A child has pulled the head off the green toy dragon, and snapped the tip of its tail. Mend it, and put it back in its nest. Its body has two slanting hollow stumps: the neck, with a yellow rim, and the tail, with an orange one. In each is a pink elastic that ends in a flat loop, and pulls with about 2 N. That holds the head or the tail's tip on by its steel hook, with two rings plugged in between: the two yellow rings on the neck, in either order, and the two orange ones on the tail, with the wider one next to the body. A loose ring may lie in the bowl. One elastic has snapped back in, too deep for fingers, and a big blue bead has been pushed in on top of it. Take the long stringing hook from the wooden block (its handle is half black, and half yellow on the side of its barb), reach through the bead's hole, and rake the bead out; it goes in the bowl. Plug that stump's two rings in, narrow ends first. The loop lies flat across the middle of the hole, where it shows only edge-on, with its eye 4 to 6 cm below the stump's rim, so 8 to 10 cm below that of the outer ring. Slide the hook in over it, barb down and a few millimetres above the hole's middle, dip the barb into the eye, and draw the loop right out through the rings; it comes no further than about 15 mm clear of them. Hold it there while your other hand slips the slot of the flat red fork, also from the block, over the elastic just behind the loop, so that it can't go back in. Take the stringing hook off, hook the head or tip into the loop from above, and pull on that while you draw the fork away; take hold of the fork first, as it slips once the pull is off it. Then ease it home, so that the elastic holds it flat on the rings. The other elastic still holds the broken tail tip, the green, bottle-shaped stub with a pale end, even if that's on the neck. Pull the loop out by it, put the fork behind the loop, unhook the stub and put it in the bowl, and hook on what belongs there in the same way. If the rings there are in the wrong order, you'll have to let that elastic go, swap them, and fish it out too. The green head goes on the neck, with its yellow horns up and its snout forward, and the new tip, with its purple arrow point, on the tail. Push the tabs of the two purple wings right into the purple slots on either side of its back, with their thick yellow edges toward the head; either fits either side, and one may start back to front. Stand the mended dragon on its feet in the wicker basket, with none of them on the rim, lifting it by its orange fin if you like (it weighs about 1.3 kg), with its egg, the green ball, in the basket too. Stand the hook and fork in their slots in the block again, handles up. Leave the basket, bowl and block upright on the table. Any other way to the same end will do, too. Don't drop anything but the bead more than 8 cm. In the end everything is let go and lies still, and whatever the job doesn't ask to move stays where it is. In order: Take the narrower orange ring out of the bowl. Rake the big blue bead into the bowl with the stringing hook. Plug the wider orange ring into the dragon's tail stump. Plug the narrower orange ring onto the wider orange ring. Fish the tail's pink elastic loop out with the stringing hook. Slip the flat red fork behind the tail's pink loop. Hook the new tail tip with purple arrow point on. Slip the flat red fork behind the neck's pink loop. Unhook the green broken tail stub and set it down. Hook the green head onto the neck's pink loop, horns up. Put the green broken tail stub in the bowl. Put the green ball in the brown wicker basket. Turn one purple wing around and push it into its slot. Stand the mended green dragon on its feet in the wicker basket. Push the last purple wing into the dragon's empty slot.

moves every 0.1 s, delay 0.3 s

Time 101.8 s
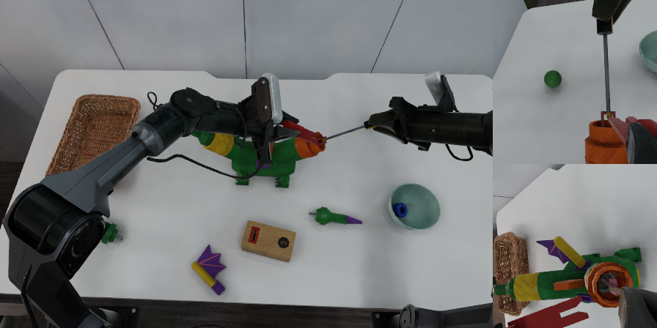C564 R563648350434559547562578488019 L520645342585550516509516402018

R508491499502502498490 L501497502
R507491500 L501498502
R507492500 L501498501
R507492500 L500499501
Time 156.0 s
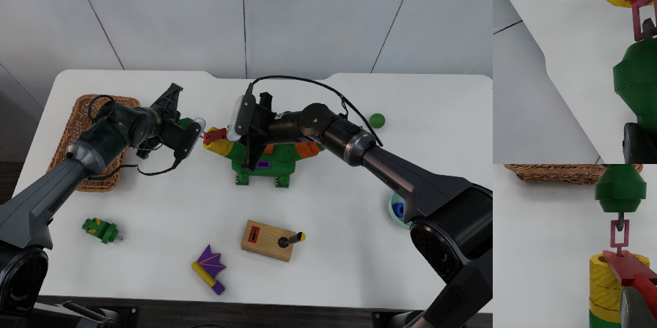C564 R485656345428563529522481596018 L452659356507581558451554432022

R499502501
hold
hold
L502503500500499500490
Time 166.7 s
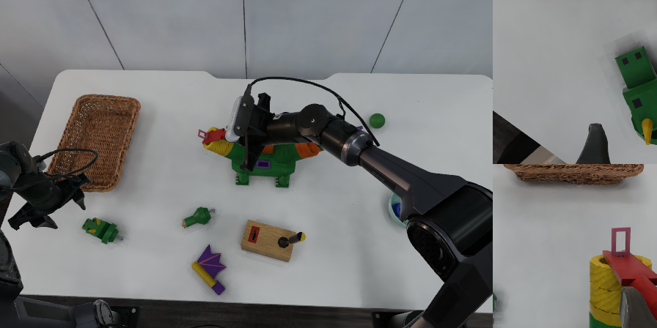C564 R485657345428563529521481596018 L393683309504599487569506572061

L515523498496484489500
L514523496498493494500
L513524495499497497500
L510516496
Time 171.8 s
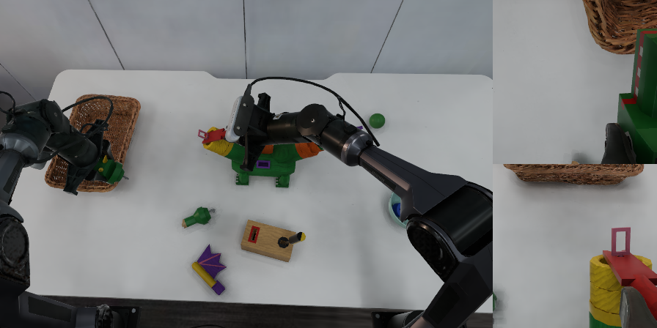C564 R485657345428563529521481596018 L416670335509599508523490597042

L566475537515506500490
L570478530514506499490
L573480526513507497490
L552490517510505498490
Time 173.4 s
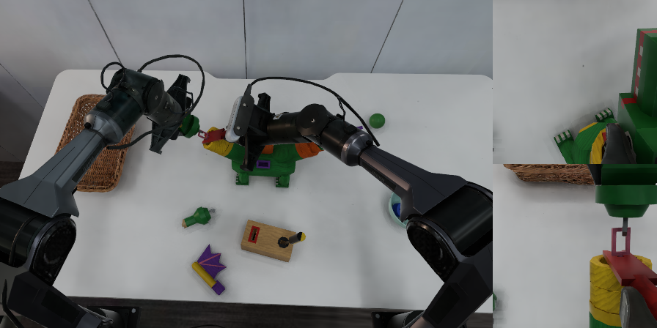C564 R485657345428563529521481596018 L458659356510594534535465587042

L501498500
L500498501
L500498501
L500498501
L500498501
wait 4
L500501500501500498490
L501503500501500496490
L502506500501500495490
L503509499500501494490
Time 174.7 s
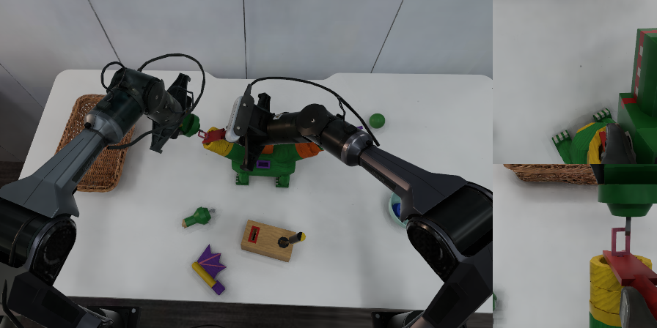C564 R485657345428563529521481596018 L458658357510593535535464587042

L502508499499501496490
L501506499
L500504498
L499504498
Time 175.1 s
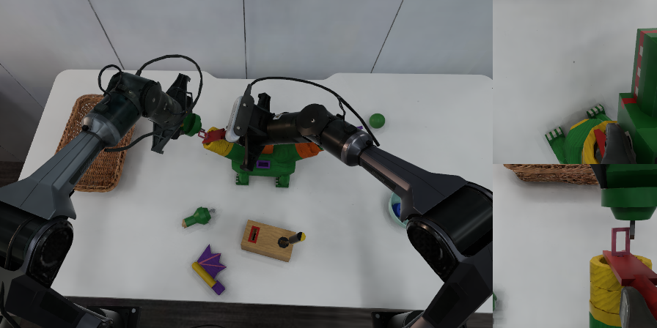C564 R485657345428563529521481596018 L459659357515592537533460586042

L499504498
L500504498
L500503499
L500503499
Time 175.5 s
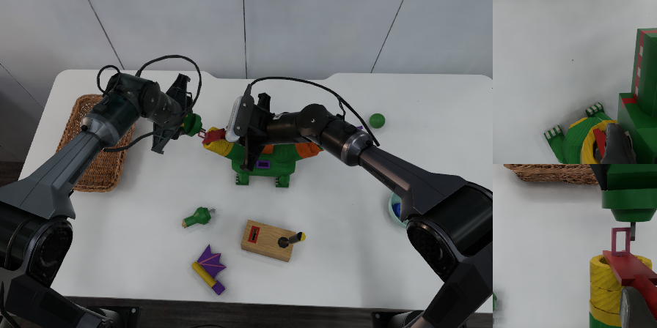C564 R485657345428563529521481596018 L459659357516592536533460585042

L499502500
hold
hold
L499503500
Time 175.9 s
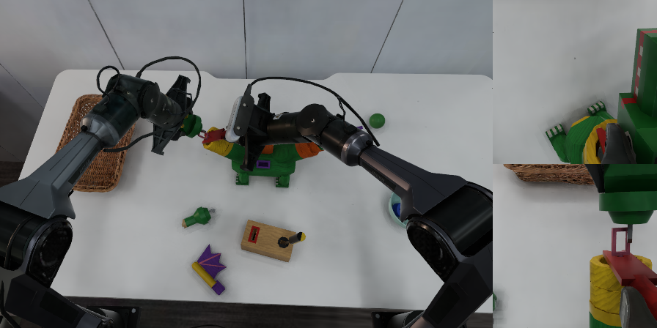C564 R485657345428563529521481596018 L459660357516592536533461586042

L497505500
L495506500
L495507500
L497504500
L499502500
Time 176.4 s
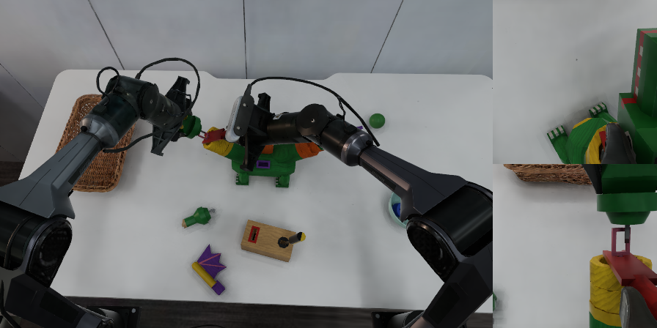C564 R485657345428563529521481596018 L458661357516592536533461586042

L497499500
L495497500
L493495500
L492493500
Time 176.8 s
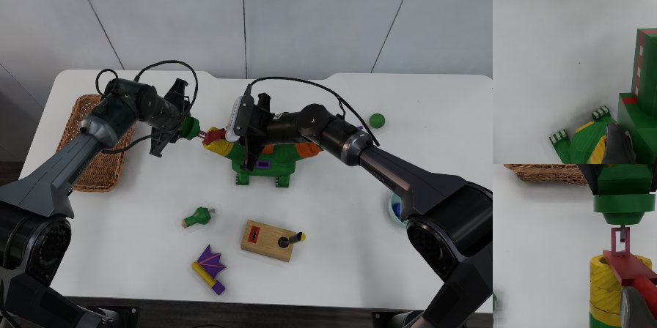C564 R485657345428563529521481596018 L457662357516592536533461586042

L493493500
L494494500
L494494500
L494494499
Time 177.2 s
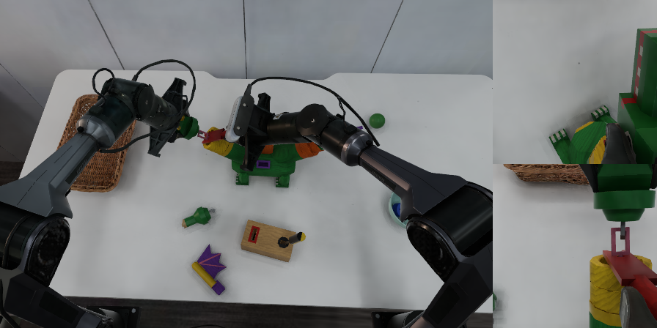C564 R485657345428563529521481596018 L457662357517592535533461586042

L494494499
L495495500
L496497500
L497499500
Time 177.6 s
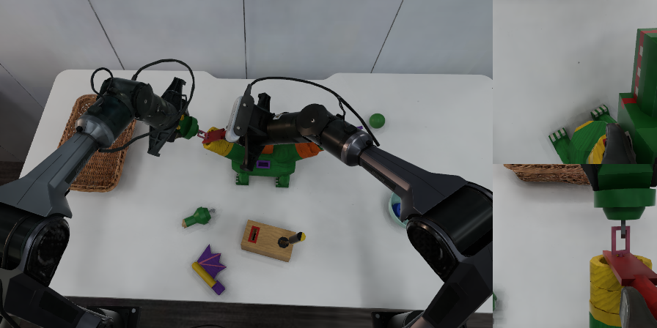C564 R485657345428563529521481596018 L457662357518592535533461586042

hold
hold
hold
R501497499
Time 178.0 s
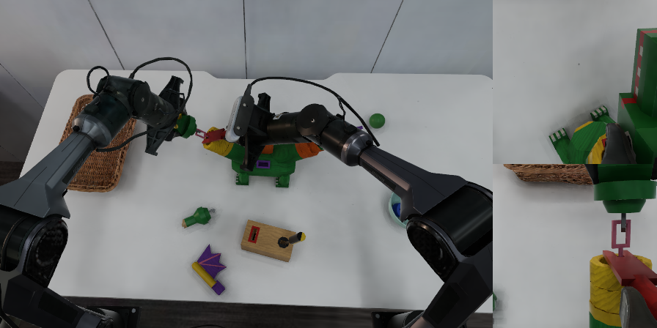C564 R485657345428563529521481596018 L456661357517592535533461586042

R503494499
R508489497
R512485495500501500490
R517478491
R521475489
R525469486
R529465484
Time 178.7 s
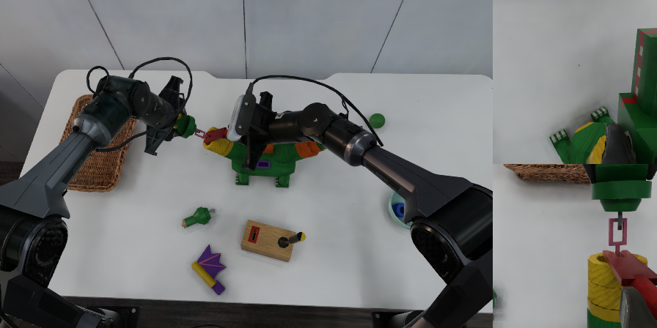C564 R487654344429564529522480596018 L455661357517592535533461586042

R521474487 L505506499496497500490
R512486491 L510511498492493500490
R504495494 L515515498489490500490
R502498495 L517519497487489500490
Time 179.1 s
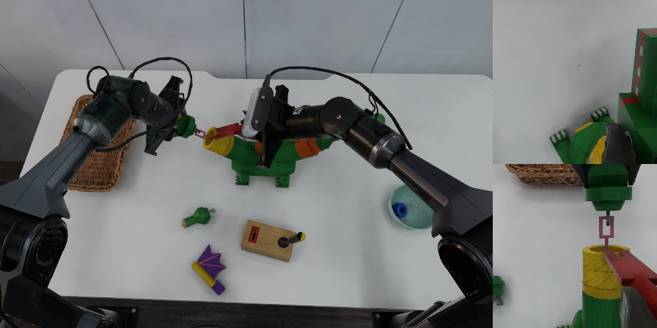C564 R494646342429563530522480595018 L455661357517592535533461586042

R502497496 L517519497488490500490
R502497496 L516518496489490500490
R502497497 L514515497490492500490
R501498498 L512513497491493500490
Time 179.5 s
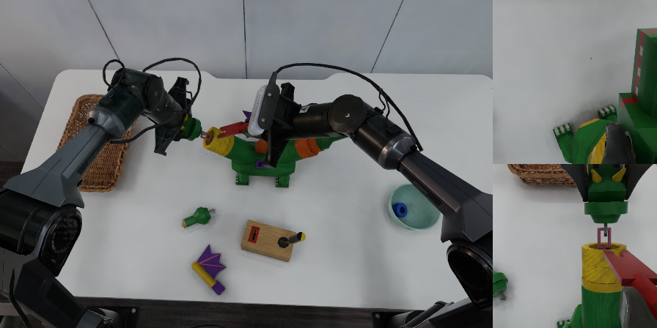C564 R496644341429563530522480595018 L459664357513595527525471592042

L511511498493494500490
L511510498494494499490
L511510498494495499490
L511510498494495499490
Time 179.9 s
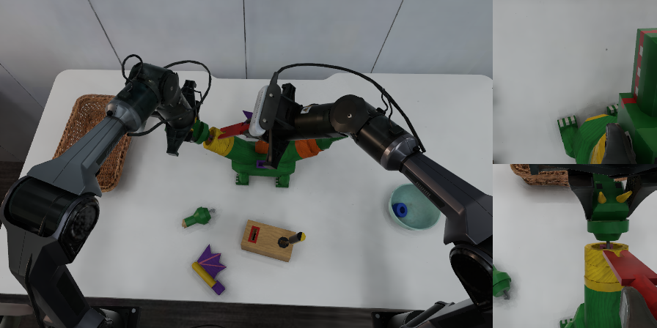C564 R496643340428563529522481596018 L462667356511598519518479596042

L510508498496496499490
L508507498497497499490
L507506498
L506505499
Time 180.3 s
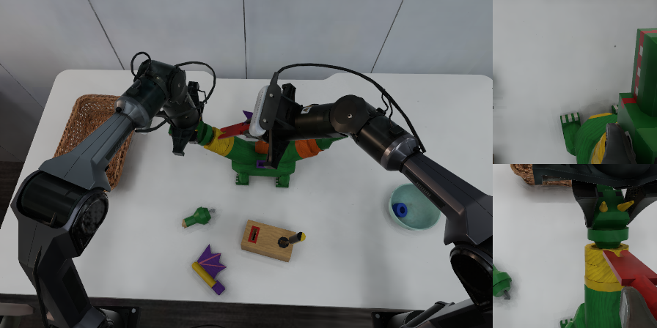C564 R496643340428563529522481596018 L464669356510598515514484598042

L506505499
L506505499
L505504498
L503503499
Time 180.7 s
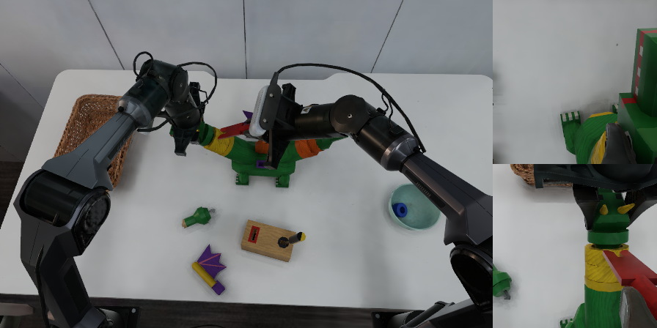C564 R496643340428563529522481596018 L465669356509599514513485598042

L502502499
hold
L501501500500501500516
L500501500500501500516
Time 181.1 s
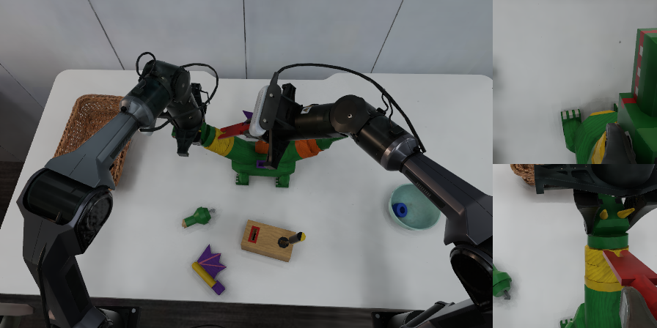C564 R496643340428563529522481596018 L466670356510599513511486598042

L500501500500500500513
hold
hold
hold
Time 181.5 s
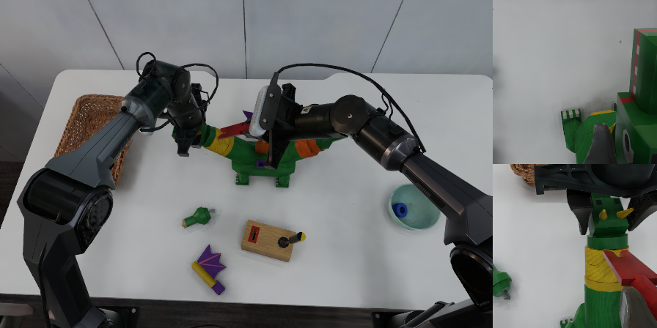C564 R496643340428563529522481596018 L466670356510599513511486598056

R501512474490499493490 L498484497503501497500
R503525448480499486490 L497468495505501494500
R506532429475501477490 L497455493508501492500
R508534421475503472490 L497450493508501491500
R511536423481506466490 L499466494505501494500
R513538426486507462490 L500484495502501497500
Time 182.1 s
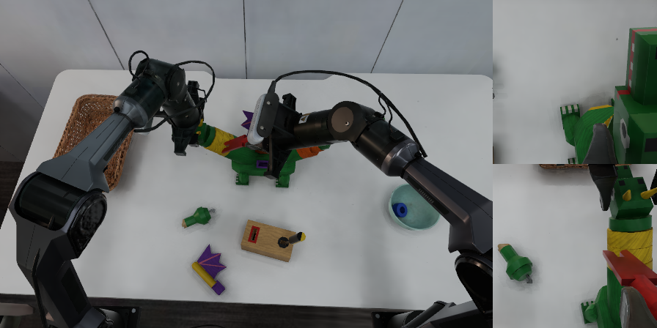C564 R497647331435573521521490597018 L465665355513598516511483598056

R511536448492505469490 L501495497
R509532470497504479490 L501497498
R505529489499502489490 L502497498
R502526497500501495490 L502497498
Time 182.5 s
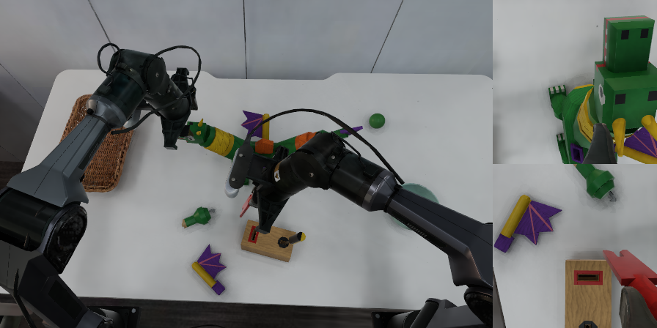C564 R499657305466594505523503597018 L464655354518596521510477597056

R499523501 L501497498
R497522502 L501498498
R496516502
R496510502
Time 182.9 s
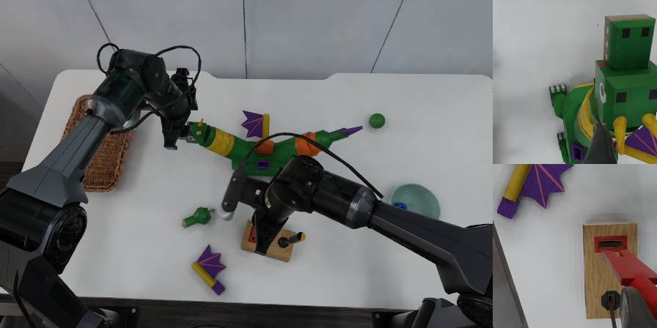C564 R501665299480598503527502596018 L464655354519596522510476597056

R497506502
R497505502
R497505502
R497505502
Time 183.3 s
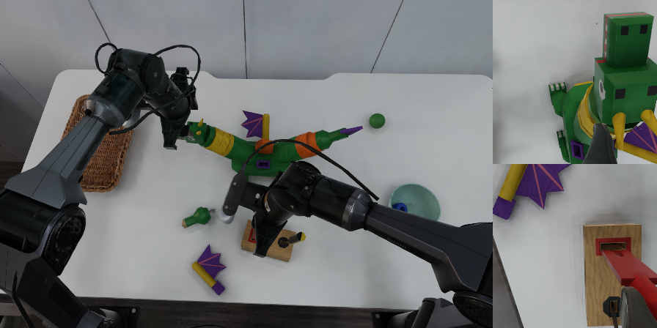C564 R501668299479598504527502596018 L464654354519596522510476597056

R498504501
R499502501
hold
hold
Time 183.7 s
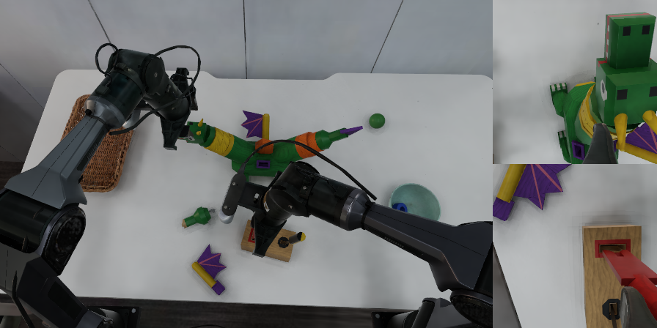C564 R500669300479598504527502596018 L464654354519596521510476597056

hold
R500502500
R500505500
R500507500500499500490
R500507500
R500505500
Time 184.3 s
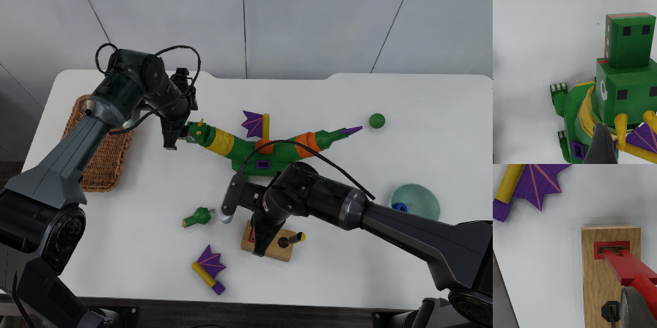C564 R500670300479598504527502596018 L464654354519596521510476597056

R500502500
hold
hold
R500503500
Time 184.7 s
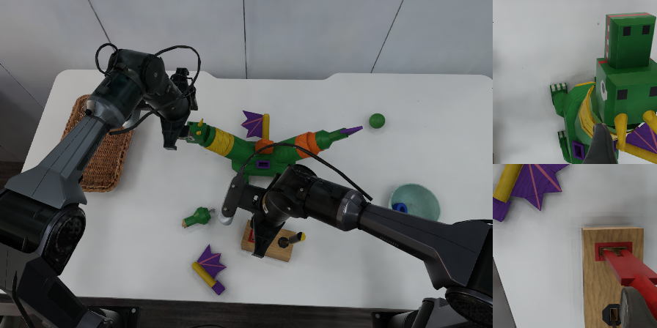C564 R500672300480598504526502596018 L464654354519596521510476597056

R500506500
R500508500
R500508500
R501508501
R501508501
R500508501
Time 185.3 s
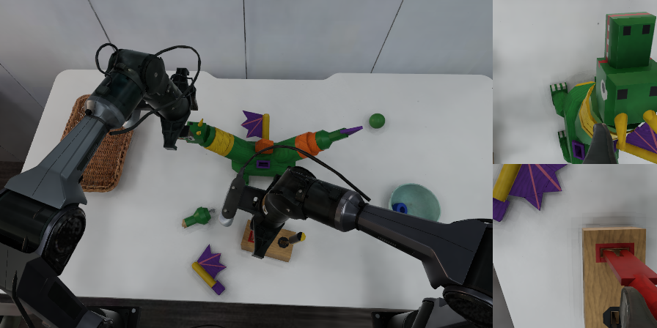C564 R500674300480598504526502597018 L464654354519596521510476597056

R500508500
R500508500
R500508500
R500508500
